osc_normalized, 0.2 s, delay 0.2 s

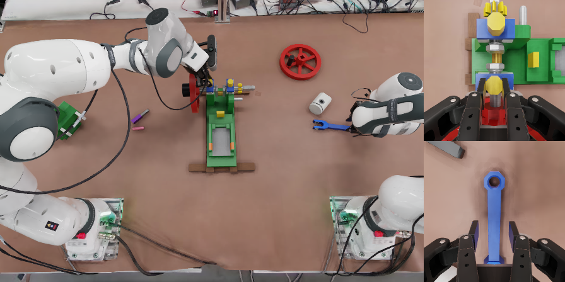R 359 -519 46, 2 3 -100, -99 15 -2, 41. L 496 61 186, -1 -36 -93, -100 0 1, 22. Camera -47 30 1042, 33 2 -94, -1 -100 -3

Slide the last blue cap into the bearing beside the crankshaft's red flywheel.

[0.000, 0.000, 0.000, 0.000, 0.000, 0.000, 0.08, -0.001, -0.003, 0.004, 0.029, 0.016, -0.025, 0.99]
